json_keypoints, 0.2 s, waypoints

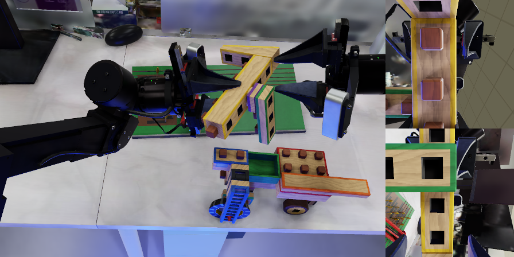R 365 -124 331, 15 95 -28, 17 25 95, 51. L 329 -51 316, -9 -96 27, 17 25 95, 31. Camera -10 8 700, 57 0 -82, 7 -100 5
{"right": {"points": [346.4, -238.0, 364.8, 358.7, -133.1, 297.5, 370.6, -115.2, 365.4]}, "left": {"points": [339.6, 63.7, 283.9, 333.7, -45.0, 340.5, 325.1, -57.9, 291.8]}}

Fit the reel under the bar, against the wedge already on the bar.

{"right": {"points": [350.8, -222.4, 359.9, 363.7, -118.3, 291.5, 375.6, -99.7, 359.5]}, "left": {"points": [339.5, 63.6, 283.9, 331.0, -48.9, 325.9, 327.7, -54.0, 306.9]}}
